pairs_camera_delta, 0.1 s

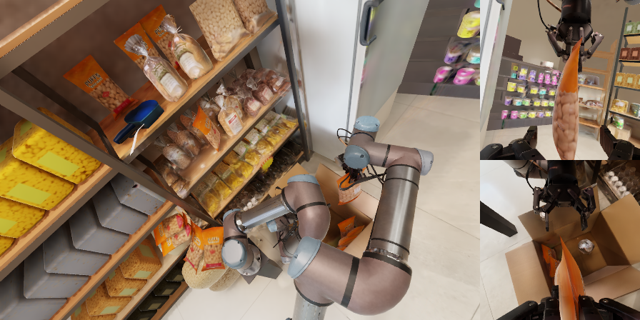R 502 86 902, 19 69 70, -24 -65 72, 19. L 429 193 990, 88 -46 -9, 24 61 -75, 80. Camera 1802, -35 -52 -78

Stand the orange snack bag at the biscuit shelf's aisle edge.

R: position x=+0 y=+0 z=+0 grip=-1 | L: position x=+2 y=+8 z=+0 rotation rx=+0.2 ry=+0.8 rz=+0.7 grip=-1
